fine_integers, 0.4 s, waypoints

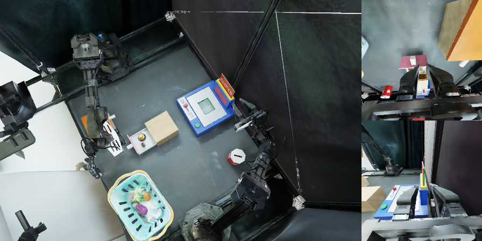R 381 -89 200, 2 100 0, 100 -2 0, 29. L -131 42 110, 21 2 -98, -3 100 1, 18. Camera -33 -301 1193, 15 26 -95, 86 -50 0
38051,-8903,20047,-12220,-12019,-12190,2940,-13074,4236,10953,-477,29316,267,1849

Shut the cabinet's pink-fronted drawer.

38055,-8901,20059,-12217,-12025,-12192,3000,-13317,3863,11146,-442,29248,78,0
